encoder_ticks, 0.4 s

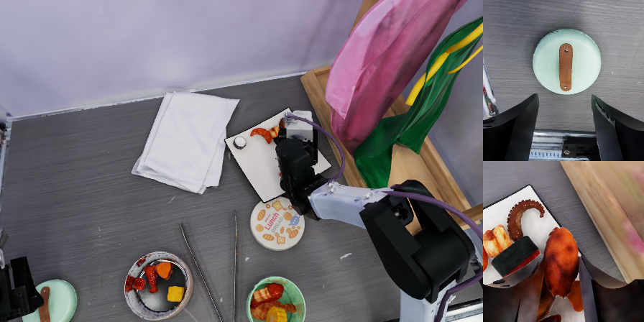R joints 19 123 62 36 42 4, 510 -247 42, 85 -42 -31, -36 -91 22, 38. L joints 25 83 61 -52 7 22, 250 418 102, 29 1 -96, 5 -100 1, 57. Camera 147 2 769, 42 -10 -90, -22 -98 0
2265,3443,2750,2455,2529,2096,38,2337,2997,2743,1455,2124,2294,57

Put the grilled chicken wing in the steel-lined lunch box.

2340,3276,2759,2174,2590,2187,0,2337,2997,2743,1455,2124,2294,58
